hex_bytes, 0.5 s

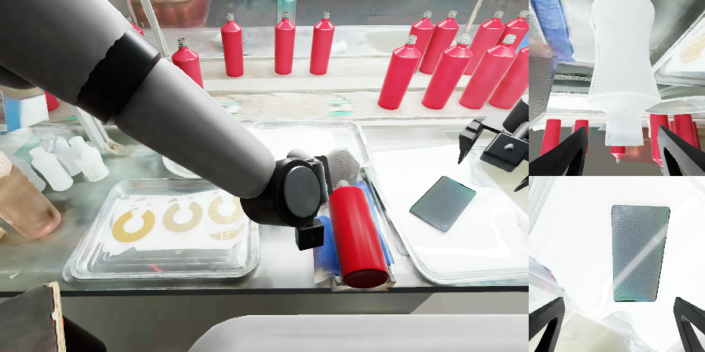R 404 328 341, 0 100 -1, -65 0 76, 89. L 39 357 350, -17 70 69, -97 0 -24, 54. Base. Camera 467, -1 70 71, 100 1 0

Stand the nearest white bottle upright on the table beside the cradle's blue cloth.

8008008008008008000006198DA58A80B81D841632800800800
